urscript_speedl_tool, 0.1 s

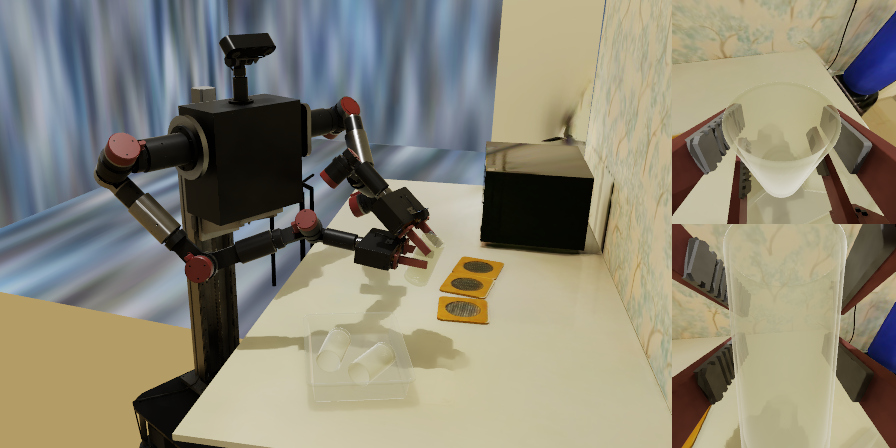R 216 619 1452, 93 9 -35, -35 0 -94, 62. L 227 584 1448, 64 63 -44, -51 -8 -86, 62. Base. Head 0 48. Camera 890, 0 34 94, 100 0 0

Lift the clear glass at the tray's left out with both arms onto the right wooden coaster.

speedl(in_tool([0.033, -0.002, 0.035, 0.02, 0.30, 0.05]), a=5) # right
rq_move(56) # right
speedl(in_tool([0.043, -0.003, -0.001, 0.05, 0.29, 0.08]), a=5) # left
rq_move(52) # left
set_base([0.000, 0.000, 0.00])
set_head([0.00, 0.00])
